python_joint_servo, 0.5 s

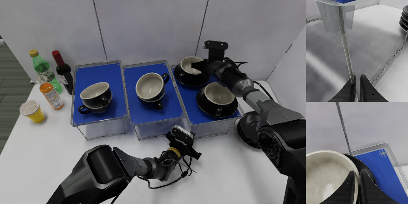R joints 16 124 -103 -29 24 40, 603 -201 203, 82 2 -57, -5 -99 -9, 6. L joints -56 138 -73 -24 -44 14, 369 -141 39, 73 -60 -34, -64 -77 0, 5. Camera 1 8 732, 61 0 -79, 0 -100 0
right.servo_j([0.273, 2.164, -1.806, -0.515, 0.420, 0.696])
right.gripper.move(0.006)
left.servo_j([-0.981, 2.405, -1.280, -0.424, -0.760, 0.243])
left.gripper.move(0.005)

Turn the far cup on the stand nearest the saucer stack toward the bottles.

right.servo_j([0.445, 2.242, -1.939, -0.941, 0.877, 1.393])
right.gripper.move(0.000)
left.servo_j([-0.981, 2.404, -1.276, -0.425, -0.757, 0.239])
left.gripper.move(0.000)
